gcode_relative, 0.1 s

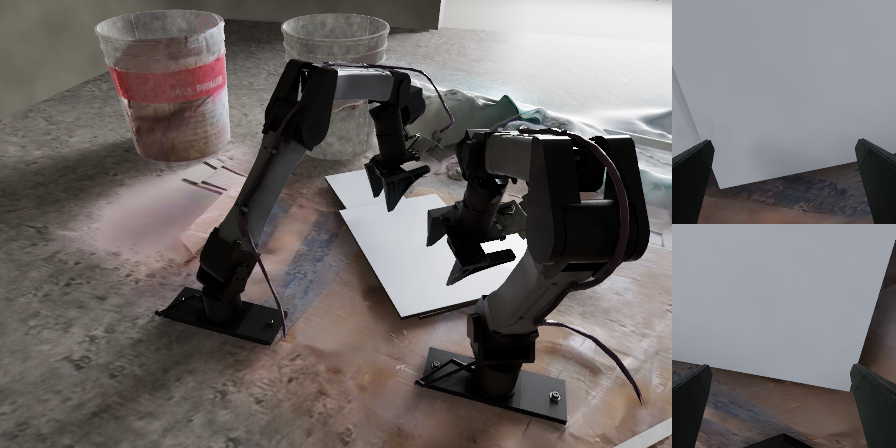R 185 -120 83, 21 10 -97, -80 -55 -23, 87. L 378 35 68, -8 -25 -96, -81 -55 21, 87. Camera -530 -154 644, 78 26 -57, 32 -95 0

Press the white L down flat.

T1 G91 G1 X0.0 Y0.0 Z0.0 A-0.2 B0.0 C0.1 S87.0
T2 G91 G1 X0.0 Y0.0 Z0.0 A0.2 B0.0 C0.0 S87.0
